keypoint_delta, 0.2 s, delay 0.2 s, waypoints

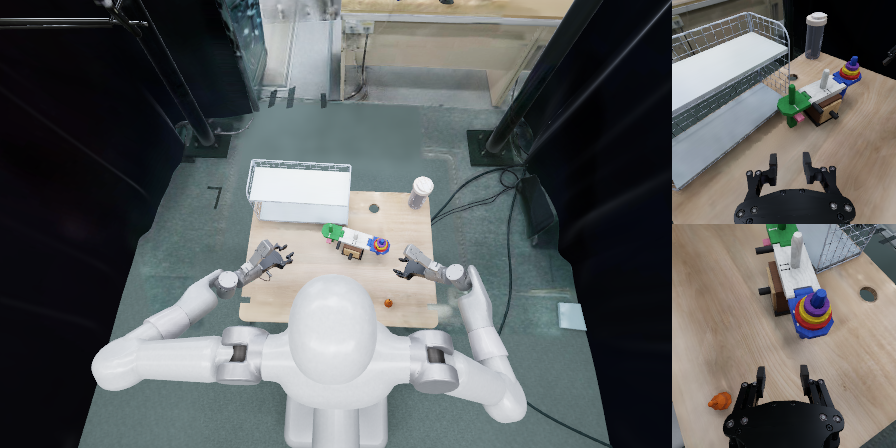R 237 1270 351, -62 70 36, 49 -2 87, 43. L -188 1199 386, 64 47 60, 68 0 -73, 31. Camera 1415, -1 92 38, 100 1 0

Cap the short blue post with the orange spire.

R514559412501501477483503475 L499500500504500496497500502
